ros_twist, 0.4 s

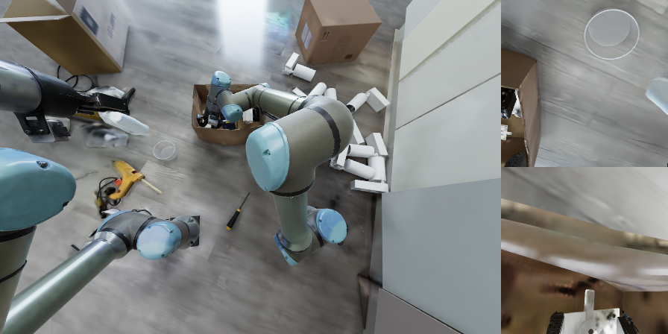R 530 193 53, -16 42 -89, 3 91 42, 36. L 372 367 423, 46 1 -89, -2 100 1, 88. Camera 76 6 771, 29 -6 -96, -7 -100 4

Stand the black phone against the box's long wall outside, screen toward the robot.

right_twist: {linear: {x: -0.001, y: -0.006, z: 0.044}, angular: {x: 0.00, y: 0.01, z: 0.00}}
right_gripper: {position: 0.078}
left_twist: {linear: {x: 0.000, y: 0.000, z: 0.000}, angular: {x: 0.00, y: 0.00, z: 0.00}}
left_gripper: {position: 0.088}
